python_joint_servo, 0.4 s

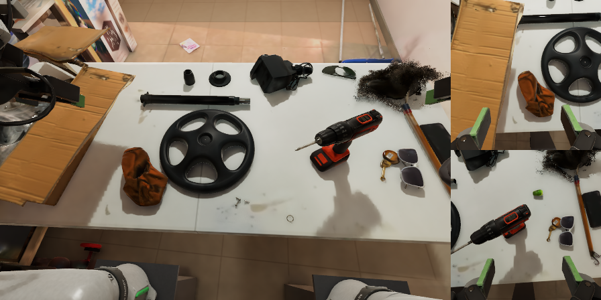R joints -3 -62 -7 -160 -4 126 -4, 353 -361 395, 48 -1 -88, -1 -100 0, 91. L joints 6 -62 5 -161 2 126 10, 345 361 376, 44 2 -90, 1 -100 -2, 91. Camera 73 3 699, 48 7 -88, 6 -100 -4
right.servo_j([-0.048, -1.078, -0.127, -2.785, -0.064, 2.208, -0.070])
right.gripper.move(0.091)
left.servo_j([0.106, -1.076, 0.093, -2.816, 0.031, 2.199, 0.180])
left.gripper.move(0.091)

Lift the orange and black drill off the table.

right.servo_j([-0.007, -0.851, -0.051, -2.631, -0.061, 2.146, -0.016])
right.gripper.move(0.077)
left.servo_j([0.072, -0.941, 0.071, -2.707, 0.031, 2.099, 0.202])
left.gripper.move(0.069)
